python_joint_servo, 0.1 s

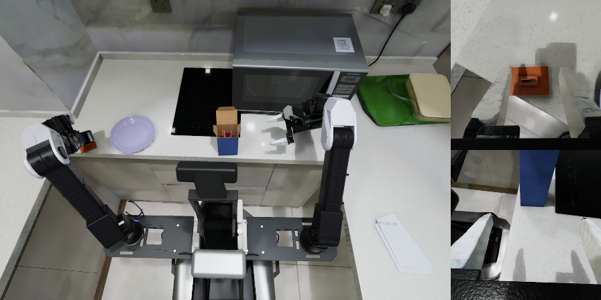R joints -1 137 -95 62 69 -104, 370 -175 127, -6 94 -35, 100 7 0, 97. L joints 35 122 -52 -21 -6 8, 359 584 73, 62 33 -71, 42 -90 -5, 52. Camera -147 -36 888, 49 3 -87, 4 -100 -2
right.servo_j([-0.024, 2.397, -1.662, 1.075, 1.207, -1.812])
right.gripper.move(0.097)
left.servo_j([0.617, 2.134, -0.900, -0.373, -0.110, 0.147])
left.gripper.move(0.052)

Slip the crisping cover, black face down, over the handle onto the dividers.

right.gripper.move(0.098)
left.servo_j([0.633, 2.149, -0.877, -0.412, -0.111, 0.121])
left.gripper.move(0.053)
